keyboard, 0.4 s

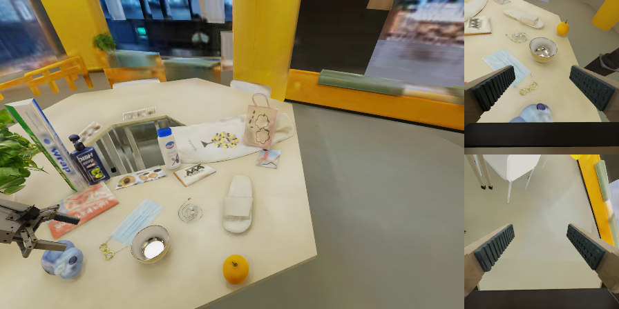R 619 394 253, 8 78 62, 73 -47 50, 75. L -422 488 275, 77 63 11, 27 -16 -95, 76. Base. Head 0 40. Camera 642, -1 63 77, 100 1 0

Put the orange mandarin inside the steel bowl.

B 20 4 -1.5
